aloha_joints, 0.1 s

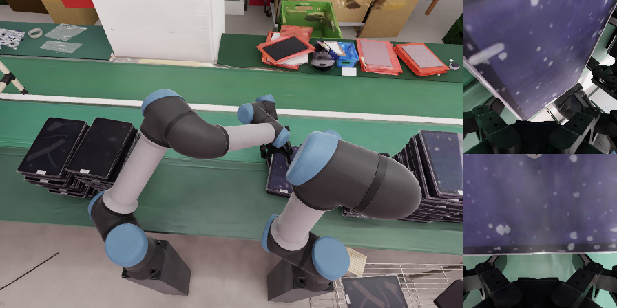R joints -204 -86 142 -150 -89 -103, 385 -333 22, 6 -1 -100, 98 -19 6, 85. L joints -227 -45 78 -98 -137 -7, 407 -198 54, -73 -28 -62, -22 -76 60, 85. Camera -173 -18 1025, 54 3 -84, 6 -100 1
[-3.969, -0.779, 1.359, -1.710, -2.383, -0.114, 1.00, -3.569, -1.495, 2.487, -2.619, -1.552, -1.805, 1.00]

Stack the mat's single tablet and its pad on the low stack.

[-3.977, -0.810, 1.348, -1.682, -2.389, -0.114, 1.00, -3.571, -1.556, 2.472, -2.546, -1.546, -1.809, 1.00]
